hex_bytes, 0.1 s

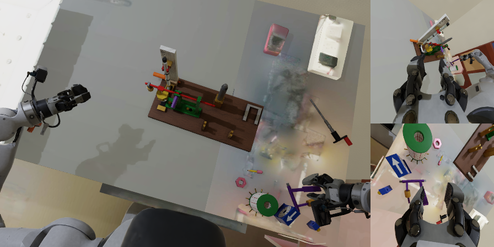R 409 860 -31, -54 83 11, -31 -32 90, 50. L -322 769 265, 85 25 46, 47 -74 -48, 32. Camera 1031, 0 98 21, 100 0 0

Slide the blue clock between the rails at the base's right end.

8077B482F8637CB7AA91A81A8267817F77EA769BD8
